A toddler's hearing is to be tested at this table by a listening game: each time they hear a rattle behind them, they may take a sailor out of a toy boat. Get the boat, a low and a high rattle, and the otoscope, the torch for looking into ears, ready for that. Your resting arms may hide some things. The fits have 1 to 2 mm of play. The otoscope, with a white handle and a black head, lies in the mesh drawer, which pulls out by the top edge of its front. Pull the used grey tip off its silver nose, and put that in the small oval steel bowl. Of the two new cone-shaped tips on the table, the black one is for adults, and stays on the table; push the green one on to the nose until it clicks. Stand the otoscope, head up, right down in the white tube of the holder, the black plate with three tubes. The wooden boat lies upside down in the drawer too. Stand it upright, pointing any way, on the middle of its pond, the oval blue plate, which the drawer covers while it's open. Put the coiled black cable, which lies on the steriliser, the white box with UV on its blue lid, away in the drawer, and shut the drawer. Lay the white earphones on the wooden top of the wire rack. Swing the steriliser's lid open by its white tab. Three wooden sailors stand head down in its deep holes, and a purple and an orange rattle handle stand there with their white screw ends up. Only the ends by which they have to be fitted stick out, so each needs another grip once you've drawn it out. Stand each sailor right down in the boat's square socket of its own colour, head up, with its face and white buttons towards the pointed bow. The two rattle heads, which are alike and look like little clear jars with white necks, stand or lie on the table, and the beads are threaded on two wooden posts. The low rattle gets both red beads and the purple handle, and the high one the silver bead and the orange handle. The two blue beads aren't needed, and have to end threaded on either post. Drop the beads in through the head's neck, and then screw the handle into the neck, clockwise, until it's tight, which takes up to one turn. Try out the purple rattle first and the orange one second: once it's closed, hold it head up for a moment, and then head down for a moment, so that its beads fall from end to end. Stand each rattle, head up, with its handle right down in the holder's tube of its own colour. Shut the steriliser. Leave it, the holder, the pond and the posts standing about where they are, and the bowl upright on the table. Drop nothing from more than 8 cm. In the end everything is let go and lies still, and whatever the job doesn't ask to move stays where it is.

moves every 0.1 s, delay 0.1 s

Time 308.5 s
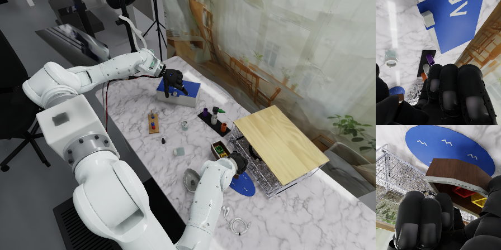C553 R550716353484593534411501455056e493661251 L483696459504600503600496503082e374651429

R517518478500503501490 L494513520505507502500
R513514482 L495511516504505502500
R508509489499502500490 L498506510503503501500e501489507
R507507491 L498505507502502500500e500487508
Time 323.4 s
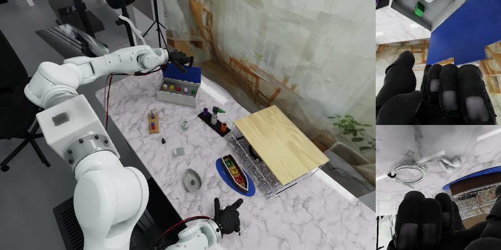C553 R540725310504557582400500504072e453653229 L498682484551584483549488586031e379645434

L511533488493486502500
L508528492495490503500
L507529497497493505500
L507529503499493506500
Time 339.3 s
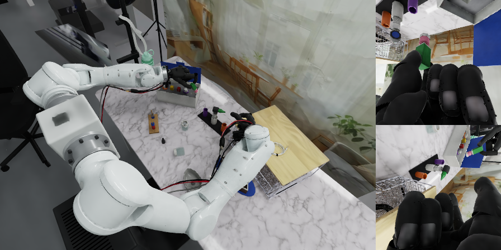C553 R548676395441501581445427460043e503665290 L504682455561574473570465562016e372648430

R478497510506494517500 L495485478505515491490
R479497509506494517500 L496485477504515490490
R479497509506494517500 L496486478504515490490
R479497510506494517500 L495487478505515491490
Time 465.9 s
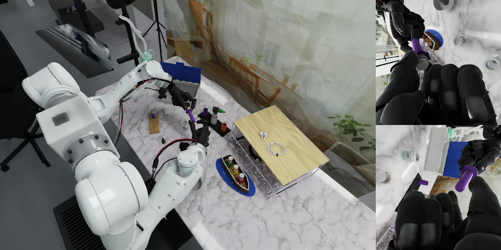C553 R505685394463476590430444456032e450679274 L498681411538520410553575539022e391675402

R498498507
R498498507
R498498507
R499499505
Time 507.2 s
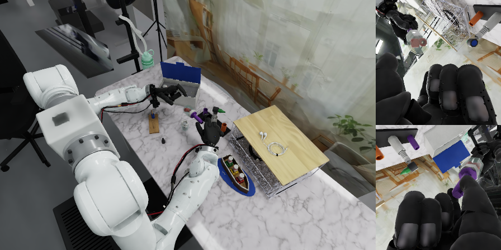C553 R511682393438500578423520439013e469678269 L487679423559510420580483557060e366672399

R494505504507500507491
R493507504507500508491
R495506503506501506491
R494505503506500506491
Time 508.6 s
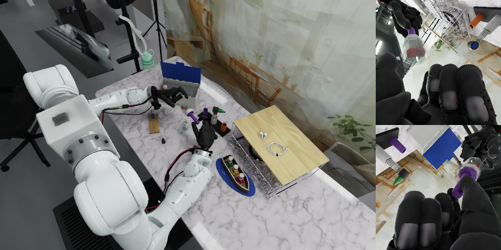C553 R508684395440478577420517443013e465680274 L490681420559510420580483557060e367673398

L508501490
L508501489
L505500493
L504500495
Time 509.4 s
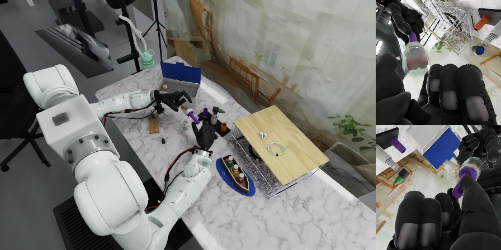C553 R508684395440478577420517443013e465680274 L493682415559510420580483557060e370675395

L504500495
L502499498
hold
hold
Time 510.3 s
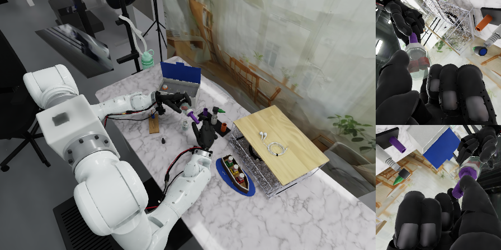C553 R508684395440478577420517443013e465680274 L495682414560509420580482558041e370675394

L499500500500500500464
L499501500
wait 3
R499500500500500500523
R499500500500500500523
R500500500500500500514
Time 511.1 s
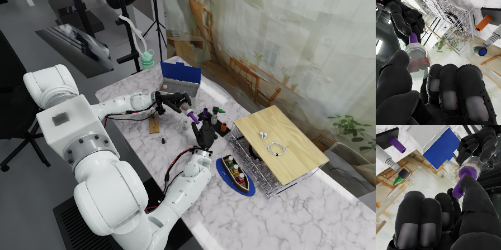C553 R508684396440478577420517443027e465680274 L495683414560510420580482558041e370675394

hold
hold
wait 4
R505502493
R510504486
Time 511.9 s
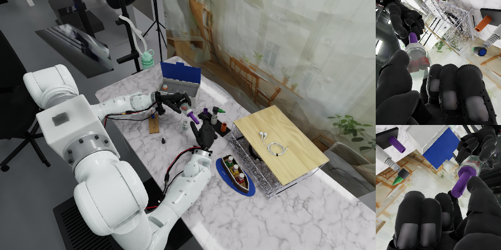C553 R508684395440478577420518442029e465679274 L495683414560510420580482558041e370675394

R514506482 L504500504503499503490
R513506482 L507500508506498506490
R508504490 L510499513510497509490
R503502497 L512499517512497512490
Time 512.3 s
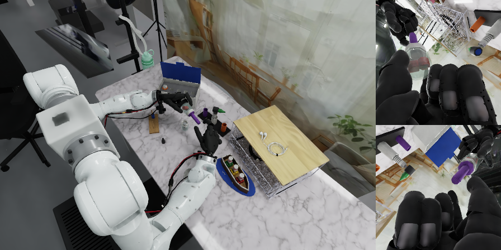C553 R513686389440478577420517443029e467679271 L497684416560521423580485558041e371675396

L513498518513496512490
L513498518513496512490
L513499517512497512490
L514498518513497512490
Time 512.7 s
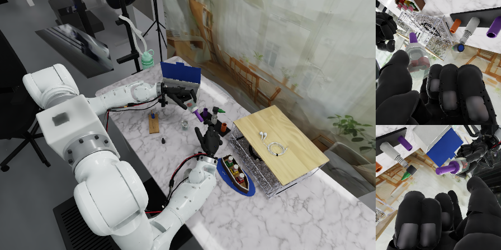C553 R513686389440478577420517443029e467679271 L502685424558545432579491561041e373673403

L514497518513496512490
L514497517513496512490
L515498516513497512490
L515497517513497512490
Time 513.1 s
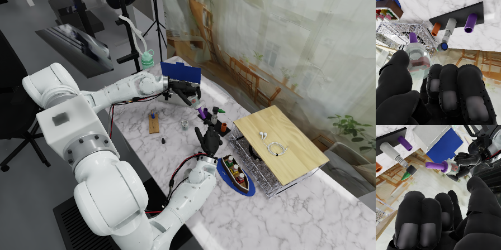C553 R513686389440478577420517443029e467679271 L507686431550567445577495564041e379670409

L515497518513496512490
L515498518513496512490
L515498517512496512490
L516498517512496511490
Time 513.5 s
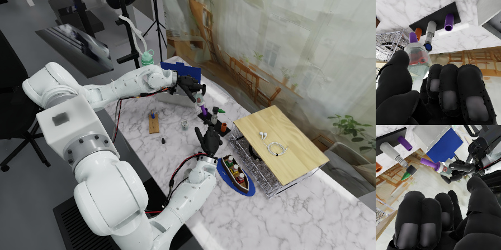C553 R513686389440478577420517443029e467679271 L512687439538584462574498568041e389667416

L517498516512497511490
L516498516512497512490
L516498516513496512490
L517498516513496512490
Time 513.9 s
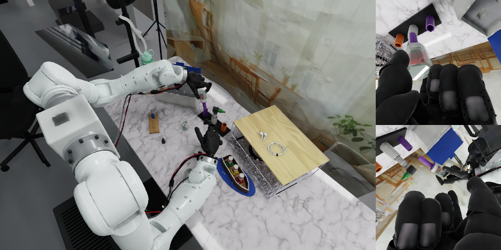C553 R513686389440478577420517443029e467679271 L517688446522595480570499571041e400662420

L515504512510497510490
L512507510507498507490
L507509507505498506490
L504508504503499503490
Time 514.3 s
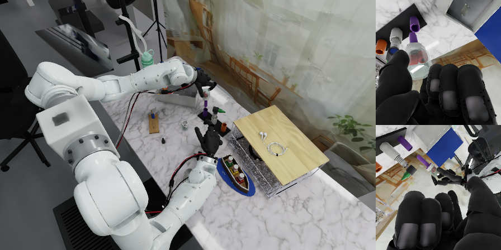C553 R513686389440478577420517443029e467679271 L521691451510599491568500574041e409659421

L503507501
L501508501
L501508500
L501508500501499501490
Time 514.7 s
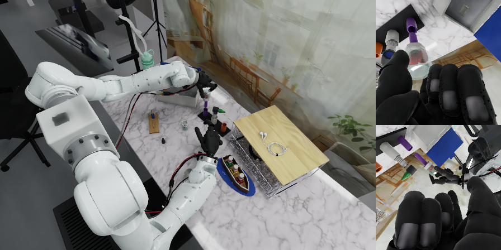C553 R513686389440478577420517443029e467679271 L522693451510599492568499574041e410659421

L501508500
L501507499
L501503500
hold
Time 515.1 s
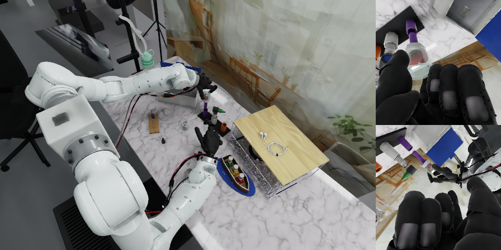C553 R513686389440478577420517443029e467679271 L522696451509599493567500574041e411659420

hold
hold
L502503500500500501490
L503505499500500502490
L503504499501500502490
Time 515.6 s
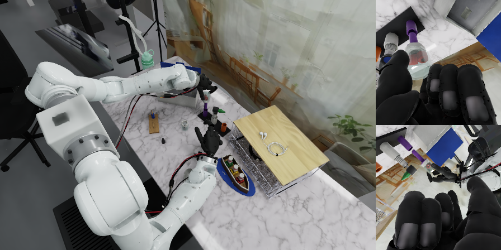C553 R513686389440478577420517443029e467679271 L522697451507599493567501574041e412659420

L502503499
L502505499
L501506500
L501506500
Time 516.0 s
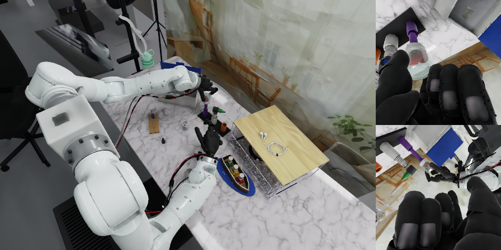C553 R513686389440478577420517443029e467679271 L523699451506600494567501574041e413659419

L500507500
L500508500
L500507500
L500506499
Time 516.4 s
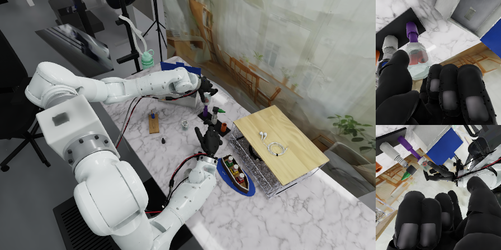C553 R513686389440478577420517443029e467679271 L523701451506600494567501574041e413660419

L500507499
L500506499
L500507500
L500507500
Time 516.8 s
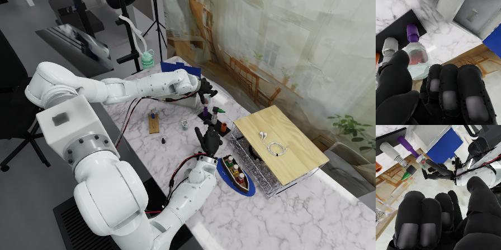C553 R513686389440478577420517443029e467679271 L523704451506600494567501574041e413660418

L499506500
L500506500
L500507500
L500507499
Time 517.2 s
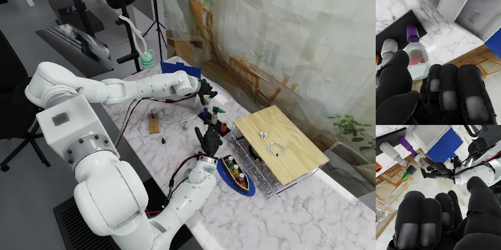C553 R513686389440478577420517443029e467679271 L523706451506600494567500574040e413661418

L500507500
L500507500
L500506500
L500506499
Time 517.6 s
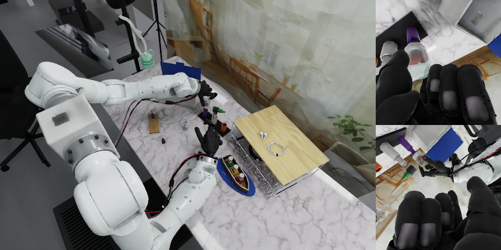C553 R513686389440478577420517443029e467679271 L523709451506600494567501574040e413661417

L500507499
L500506500
L500506500
L500507500
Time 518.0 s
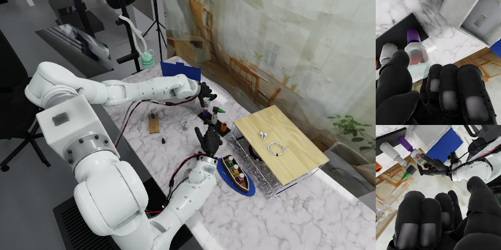C553 R513686389440478577420517443029e467679271 L523711451506600494567501574040e413662417

L500507499
L500504499
L500500500
hold
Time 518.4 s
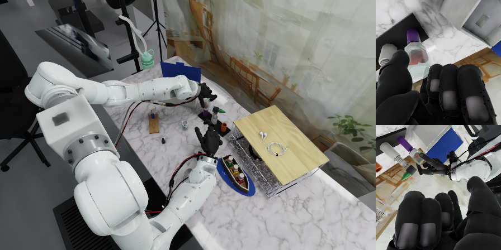C553 R513686389440478577420517443029e467679271 L523712451507600494567500574040e413662416

hold
hold
L500501500500500500520
L500501500500500500520
L500500500500500500516
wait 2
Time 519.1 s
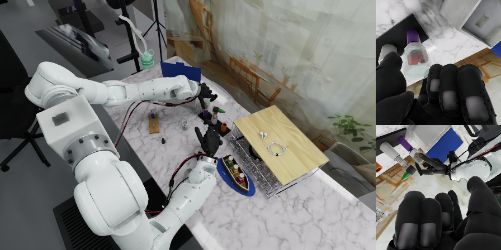C553 R513686389440478577420517443029e467679271 L523712451506600494567500574053e413662416

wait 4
L500488500
L499476501
L494471508
L488473513
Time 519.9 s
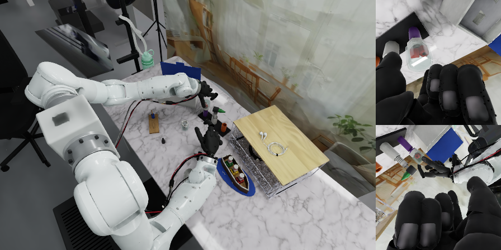C553 R513686389440478577420517443029e467679271 L523707451506600493568501574054e412661418

L478487519501500500500
L472498523502500501500
L470506523
L471505522
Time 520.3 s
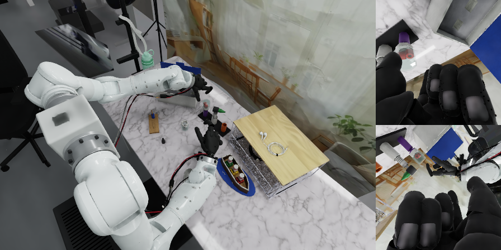C553 R513686389440478577420517443029e467679271 L515702457506600495568500574054e405660422

L470505523501501501500
L469505525
L469504525
L468504524501500501500
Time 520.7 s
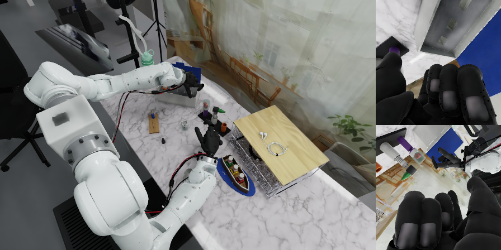C553 R513686389440478577420517443029e467679271 L502704466505600495569500573054e394659425

L469505524
L469505524502500501500
L468504524
L469504523501500502500
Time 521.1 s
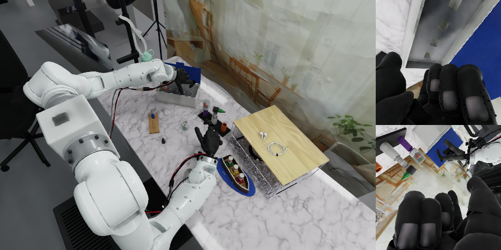C553 R513686389440478577420517443029e467679271 L491705474504600497569500572054e385657426

L469504524
L469505524502500501500
L467505525
L468505523
